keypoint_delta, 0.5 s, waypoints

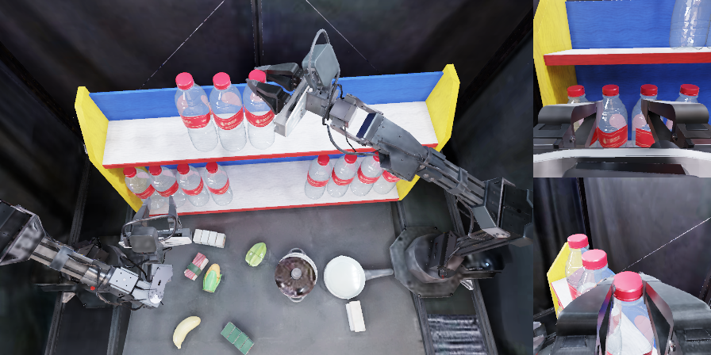R -26 481 410, -85 2 53, 53 -1 85, 19. L -263 752 276, -7 1 100, 100 2 7, 45. Camera 1038, -1 91 41, 100 1 0

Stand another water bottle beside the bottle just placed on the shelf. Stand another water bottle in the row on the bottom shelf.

R511466494510484515489484483 L500500500505500500496500500
